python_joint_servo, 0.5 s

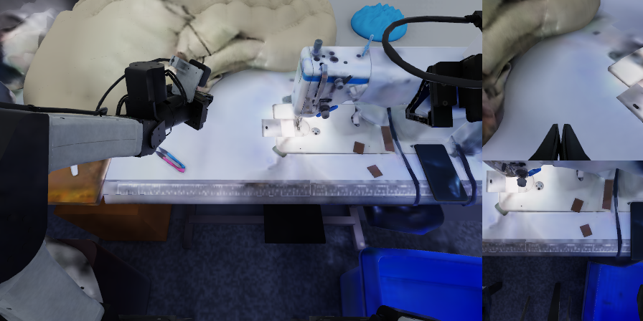R joints -12 78 99 -85 -7 -12, 275 -270 317, 45 2 -89, 2 -100 -1, 98. L joints -9 108 56 23 22 11, 485 86 120, 74 -51 -44, -56 -83 1, 5. Camera 48 2 571, 51 1 -86, 1 -100 0
right.servo_j([-0.213, 1.355, 1.722, -1.483, -0.117, -0.209])
right.gripper.move(0.098)
left.servo_j([-0.156, 1.878, 0.983, 0.399, 0.392, 0.195])
left.gripper.move(0.005)

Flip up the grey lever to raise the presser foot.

left.servo_j([-0.258, 2.135, 1.014, 0.772, 0.464, 0.145])
left.gripper.move(0.000)
